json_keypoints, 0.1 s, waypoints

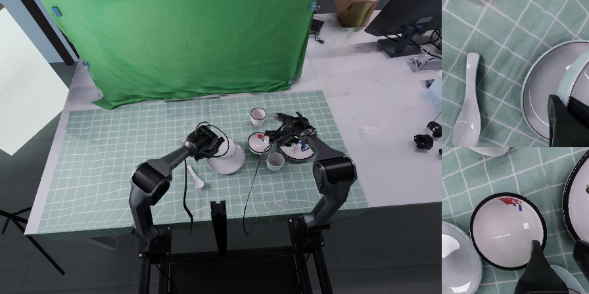R 362 -226 86, 26 15 -95, -24 -95 -21, 41. L 324 61 87, 23 -2 -97, 54 -83 14, 6. Camera -194 25 1022, 51 -1 -86, -6 -100 -2
{"right": {"points": [330.7, -243.7, 200.3, 369.2, -197.2, 92.2, 354.5, -254.8, 79.3]}, "left": {"points": [296.4, 63.7, 204.3, 330.6, 50.8, 89.3, 316.8, 72.0, 85.6]}}

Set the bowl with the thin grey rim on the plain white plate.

{"right": {"points": [330.4, -244.0, 200.8, 368.8, -197.8, 92.7, 354.4, -254.9, 79.9]}, "left": {"points": [283.1, 59.8, 209.4, 321.7, 44.3, 96.4, 311.7, 61.1, 92.5]}}
